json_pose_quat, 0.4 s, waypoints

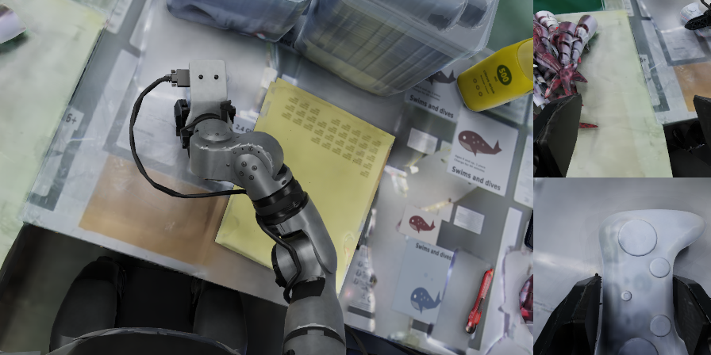R 367 -6 17, 59 13 -80, 23 -97 2, 48. L 158 280 202, 74 -32 -59, -36 -93 5, 80. Camera 142 30 704, 18 -22 -96, 14 -96 24
{"right": {"position": [0.367, -0.006, 0.017], "rotation": [0.028, -0.941, -0.114, -0.317], "gripper": 0.048}, "left": {"position": [0.158, 0.280, 0.202], "rotation": [0.105, 0.879, -0.150, 0.440], "gripper": 0.080}}

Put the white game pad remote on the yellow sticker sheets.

{"right": {"position": [0.367, -0.002, 0.060], "rotation": [0.037, -0.940, -0.116, -0.318], "gripper": 0.005}, "left": {"position": [0.158, 0.280, 0.203]}}
